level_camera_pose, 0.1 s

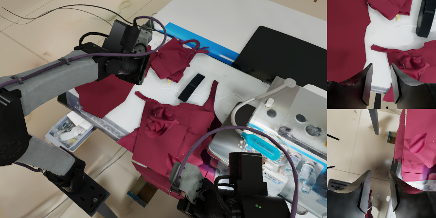R 59 613 130, -67 69 29, 40 0 92, 34. L -85 599 521, 28 73 63, 91 2 -42, 35. Camera 754, 0 84 55, 100 0 0
R515653282433569529540500592034 L479650380528573563591502458035

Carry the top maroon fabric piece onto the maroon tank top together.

done
